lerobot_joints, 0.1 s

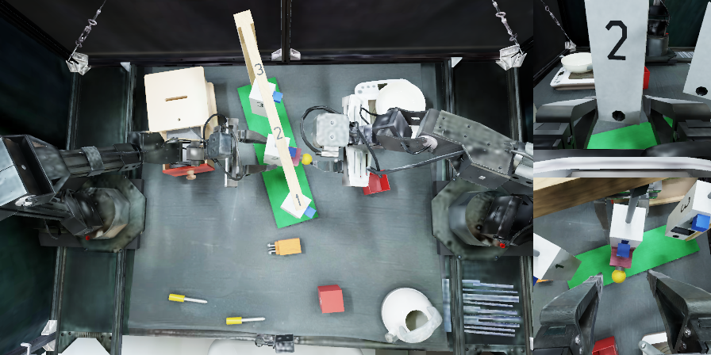R joints -25 -12 20 20 44 -33, 128 -60 249, 4 66 -75, 100 -2 4, 47. L joints 31 9 49 38 -55 -19, 138 28 139, 0 -98 -17, -100 0 0, 43. Camera 3 2 851, 11 5 -99, 1 -100 -5
{"right_j1.pos": -24.9, "right_j2.pos": -12.2, "right_j3.pos": 19.6, "right_j4.pos": 19.9, "right_j5.pos": 43.8, "right_j6.pos": -33.5, "right_grip.pos": 72, "left_j1.pos": 31.2, "left_j2.pos": 8.8, "left_j3.pos": 48.6, "left_j4.pos": 38.2, "left_j5.pos": -54.6, "left_j6.pos": -18.9, "left_grip.pos": 67}

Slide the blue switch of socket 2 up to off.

{"right_j1.pos": -26.9, "right_j2.pos": -8.4, "right_j3.pos": 16.8, "right_j4.pos": 23.9, "right_j5.pos": 47.2, "right_j6.pos": -36.4, "right_grip.pos": 71, "left_j1.pos": 31.2, "left_j2.pos": 8.8, "left_j3.pos": 48.6, "left_j4.pos": 38.2, "left_j5.pos": -54.6, "left_j6.pos": -18.8, "left_grip.pos": 49}
